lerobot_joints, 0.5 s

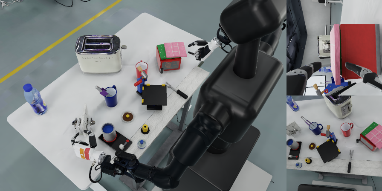R joints 25 -70 26 86 63 -12 -26, 382 -372 124, 90 42 -12, -10 -7 -99, 41, tips -16 101 204, -18 164 211, -23 117 143, -43 121 142, -62 127 142. L joints -6 18 -80 -54 58 10 -23, 470 410 115, 76 -65 1, 65 76 0, 28, tips 1 121 183, 6 175 185, 14 135 130, 34 139 128, 53 146 128. Camera -84 644 1135, 37 -46 -81, -78 -63 0
{"right_j1.pos": 24.6, "right_j2.pos": -69.6, "right_j3.pos": 25.6, "right_j4.pos": 86.5, "right_j5.pos": 63.2, "right_j6.pos": -12.5, "right_j7.pos": -26.0, "right_grip.pos": 39, "right_thumb_x.pos": -16.1, "right_thumb_y.pos": 101.1, "right_thumb_z.pos": 204.1, "right_index_x.pos": -18.4, "right_index_y.pos": 164.3, "right_index_z.pos": 211.0, "right_middle_x.pos": -22.6, "right_middle_y.pos": 116.7, "right_middle_z.pos": 143.0, "right_ring_x.pos": -43.0, "right_ring_y.pos": 121.4, "right_ring_z.pos": 142.4, "right_little_x.pos": -61.7, "right_little_y.pos": 127.1, "right_little_z.pos": 142.1, "left_j1.pos": -5.7, "left_j2.pos": 17.7, "left_j3.pos": -79.7, "left_j4.pos": -54.3, "left_j5.pos": 58.1, "left_j6.pos": 9.8, "left_j7.pos": -22.7, "left_grip.pos": 29, "left_thumb_x.pos": 0.7, "left_thumb_y.pos": 121.4, "left_thumb_z.pos": 183.1, "left_index_x.pos": 6.5, "left_index_y.pos": 175.2, "left_index_z.pos": 184.8, "left_middle_x.pos": 14.3, "left_middle_y.pos": 134.6, "left_middle_z.pos": 130.1, "left_ring_x.pos": 34.2, "left_ring_y.pos": 139.0, "left_ring_z.pos": 128.3, "left_little_x.pos": 53.1, "left_little_y.pos": 146.4, "left_little_z.pos": 127.5}

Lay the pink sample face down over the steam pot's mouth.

{"right_j1.pos": 26.2, "right_j2.pos": -65.8, "right_j3.pos": 25.8, "right_j4.pos": 83.1, "right_j5.pos": 63.5, "right_j6.pos": -14.2, "right_j7.pos": -26.2, "right_grip.pos": 37, "right_thumb_x.pos": -16.1, "right_thumb_y.pos": 101.0, "right_thumb_z.pos": 204.1, "right_index_x.pos": -18.4, "right_index_y.pos": 164.4, "right_index_z.pos": 211.0, "right_middle_x.pos": -22.6, "right_middle_y.pos": 116.7, "right_middle_z.pos": 143.0, "right_ring_x.pos": -43.0, "right_ring_y.pos": 121.4, "right_ring_z.pos": 142.4, "right_little_x.pos": -61.7, "right_little_y.pos": 127.1, "right_little_z.pos": 142.1, "left_j1.pos": -5.7, "left_j2.pos": 17.7, "left_j3.pos": -79.7, "left_j4.pos": -54.3, "left_j5.pos": 58.1, "left_j6.pos": 9.8, "left_j7.pos": -22.7, "left_grip.pos": 35, "left_thumb_x.pos": 0.7, "left_thumb_y.pos": 121.7, "left_thumb_z.pos": 183.1, "left_index_x.pos": 6.5, "left_index_y.pos": 175.1, "left_index_z.pos": 184.7, "left_middle_x.pos": 14.3, "left_middle_y.pos": 134.6, "left_middle_z.pos": 130.1, "left_ring_x.pos": 34.2, "left_ring_y.pos": 139.0, "left_ring_z.pos": 128.3, "left_little_x.pos": 53.1, "left_little_y.pos": 146.4, "left_little_z.pos": 127.4}
